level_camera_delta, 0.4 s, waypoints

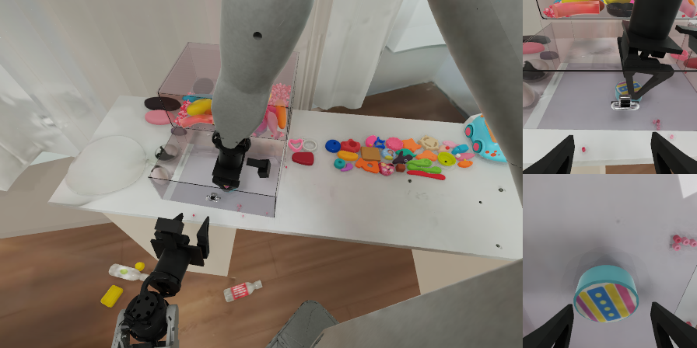R -95 603 396, -16 99 1, -16 -1 -99, 62. L -158 548 248, 17 25 95, 99 -1 -17, 61. Base. Head -45 55. Camera 651, 0 82 57, 100 0 0

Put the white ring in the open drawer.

R522439499501500500502 L500500500500500500502 B500500500 E500500
